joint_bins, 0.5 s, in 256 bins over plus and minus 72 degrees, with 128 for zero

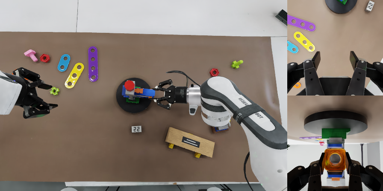R joints 10 20 7 -117 87 125 49, 572 -45 98, 10 90 -42, -99 11 0, 42. L joints -10 -6 -1 -106 -10 101 62, 528 302 298, 1 -18 -98, -92 -38 6, 66. Camera 459 9 765, 16 -2 -99, 0 -100 2

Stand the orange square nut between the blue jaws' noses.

128 128 128 128 128 128 128 202 128 127 127 126 128 130 123 210
